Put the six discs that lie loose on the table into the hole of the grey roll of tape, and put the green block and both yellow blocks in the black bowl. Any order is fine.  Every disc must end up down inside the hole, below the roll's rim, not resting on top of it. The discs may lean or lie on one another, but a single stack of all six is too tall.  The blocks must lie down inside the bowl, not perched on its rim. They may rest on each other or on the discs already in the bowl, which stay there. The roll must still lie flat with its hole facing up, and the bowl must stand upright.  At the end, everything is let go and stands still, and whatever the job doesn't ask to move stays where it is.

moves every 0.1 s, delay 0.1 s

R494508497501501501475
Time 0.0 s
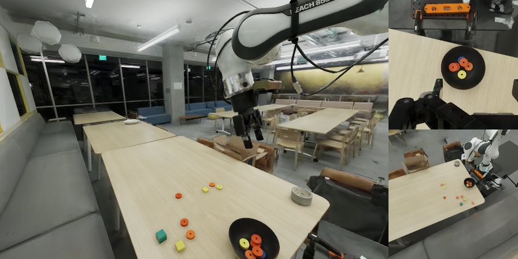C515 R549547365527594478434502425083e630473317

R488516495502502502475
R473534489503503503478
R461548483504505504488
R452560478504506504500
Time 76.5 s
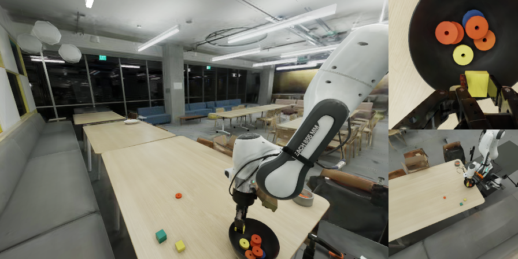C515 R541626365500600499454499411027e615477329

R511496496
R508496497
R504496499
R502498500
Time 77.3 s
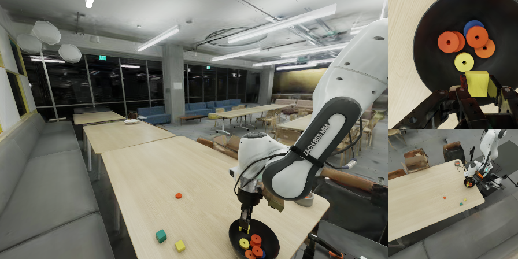C515 R545624364500600500454500411027e617476326

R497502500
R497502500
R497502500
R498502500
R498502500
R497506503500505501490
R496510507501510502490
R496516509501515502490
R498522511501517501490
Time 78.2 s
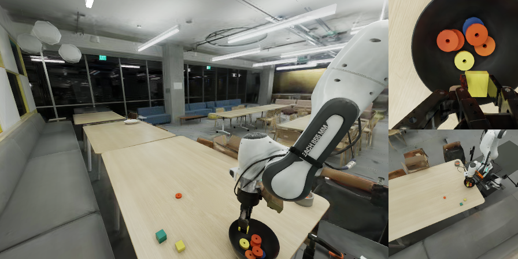C515 R544625364498600501450500414028e616477327

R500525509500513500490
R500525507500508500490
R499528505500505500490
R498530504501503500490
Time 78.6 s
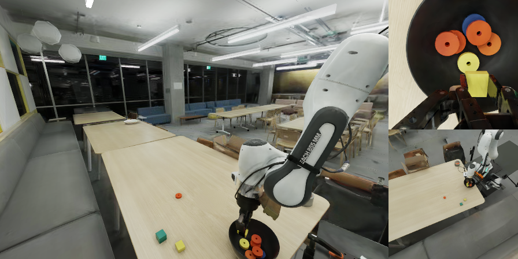C515 R544632366497600501441499420028e613479333

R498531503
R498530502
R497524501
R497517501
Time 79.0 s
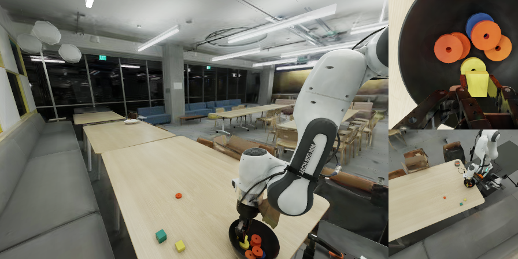C515 R545640366497600501440499420028e608482339

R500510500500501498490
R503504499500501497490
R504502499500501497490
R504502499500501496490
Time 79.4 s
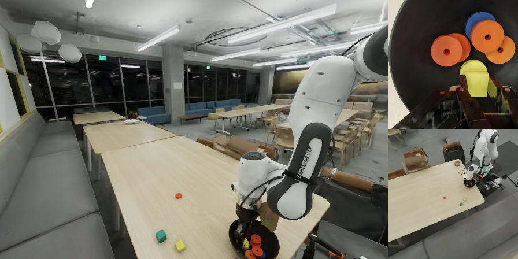C515 R544642366497600500439499420028e606484342

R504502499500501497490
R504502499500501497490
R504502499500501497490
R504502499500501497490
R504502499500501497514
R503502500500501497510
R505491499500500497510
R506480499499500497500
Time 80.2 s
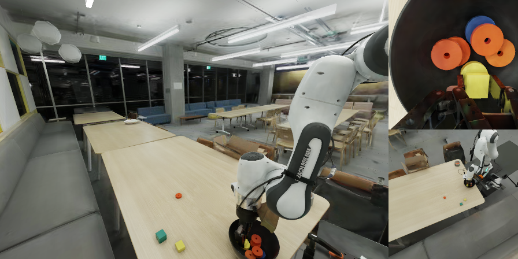C515 R545643365500600500439500421036e606484341

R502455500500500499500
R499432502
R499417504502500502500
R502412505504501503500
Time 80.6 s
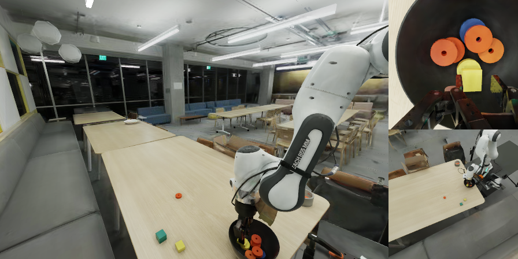C515 R544634365502600497437499422038e610481336

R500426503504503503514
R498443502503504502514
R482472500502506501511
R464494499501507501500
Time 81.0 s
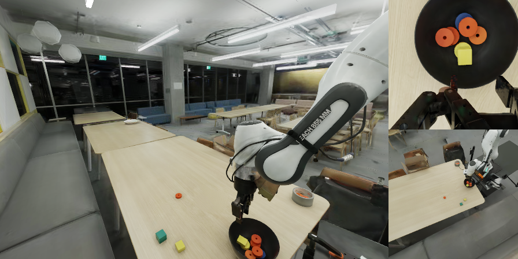C515 R542614366501600500434501425050e620475322

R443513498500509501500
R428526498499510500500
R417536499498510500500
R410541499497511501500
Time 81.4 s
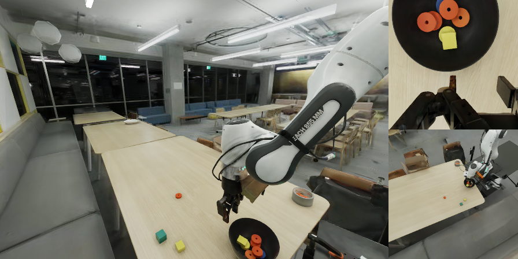C515 R529614365501600503428503431052e614477327

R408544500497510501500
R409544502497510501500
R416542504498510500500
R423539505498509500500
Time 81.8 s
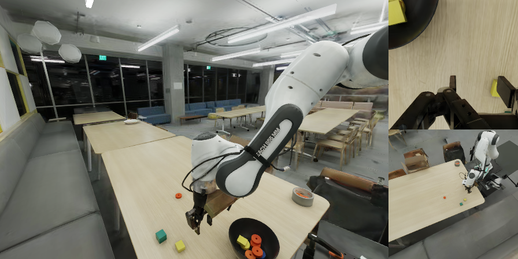C515 R504625363500600501421501439052e597489341

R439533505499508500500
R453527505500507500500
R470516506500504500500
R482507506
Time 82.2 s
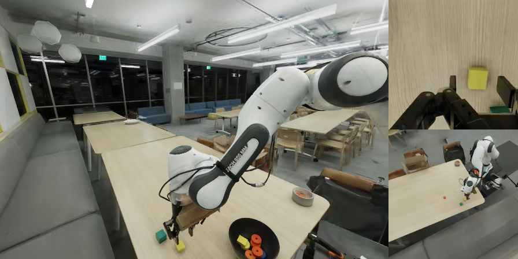C515 R488636363501600500416501445052e584501346

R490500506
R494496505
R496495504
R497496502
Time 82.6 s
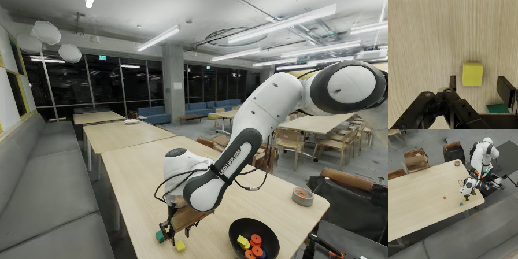C515 R485637364501600500416501446052e581505347

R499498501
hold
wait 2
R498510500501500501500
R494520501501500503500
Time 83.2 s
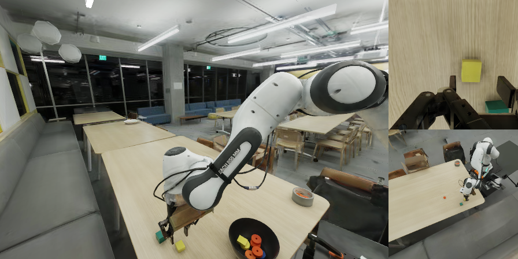C515 R485637365500600500416501446052e581505347

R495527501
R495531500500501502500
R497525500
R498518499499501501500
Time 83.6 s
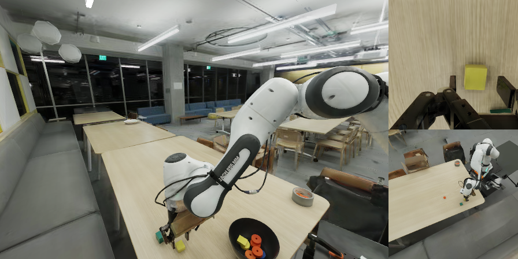C515 R486643365501600501416502446052e579507348

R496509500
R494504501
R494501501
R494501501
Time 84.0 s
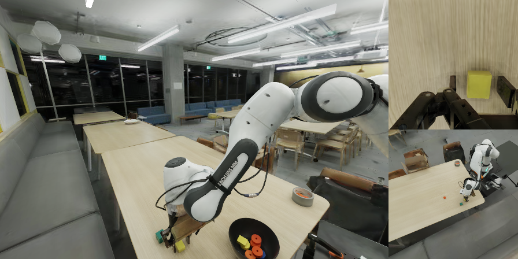C515 R486646364502600500416502446052e578509348

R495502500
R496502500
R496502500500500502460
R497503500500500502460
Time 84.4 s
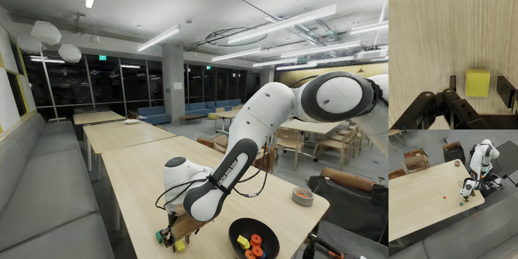C515 R485646364502600501416502447050e578509348

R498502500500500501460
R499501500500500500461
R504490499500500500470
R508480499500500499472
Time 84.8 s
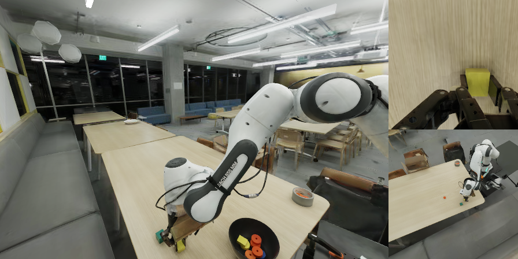C515 R485646365500600500415501447027e578509348

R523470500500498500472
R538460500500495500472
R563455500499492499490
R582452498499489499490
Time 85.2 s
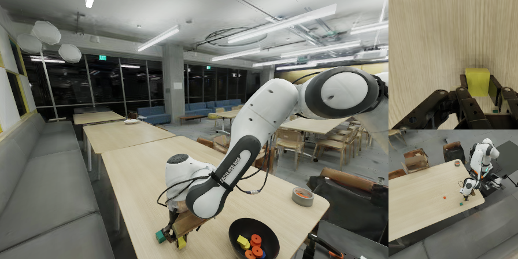C515 R487642366500600502416501445027e581505347

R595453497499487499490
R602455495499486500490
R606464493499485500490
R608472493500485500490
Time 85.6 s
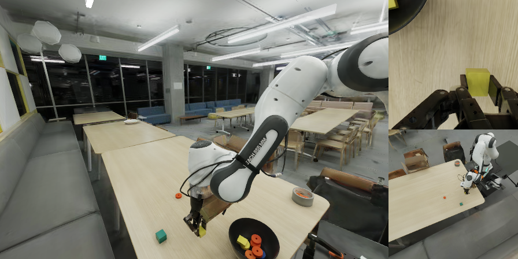C515 R508631367500600500423500436027e595491344

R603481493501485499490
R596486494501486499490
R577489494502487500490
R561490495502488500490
